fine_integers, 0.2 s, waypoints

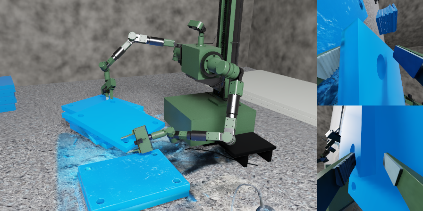R 599 -323 266, 8 74 -66, 43 -63 -65, 53. L 617 265 166, 90 -31 -32, 21 -35 91, 86. Camera 938 1742 965, -32 -88 -34, -94 34 0
59925,-32339,26610,-22710,-4717,-3262,5316,61737,26528,16567,17970,9540,9956,8600

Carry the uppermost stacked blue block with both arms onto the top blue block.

59930,-32549,26020,-22809,-4929,-3268,4755,61830,26427,16968,17987,9534,9953,8598
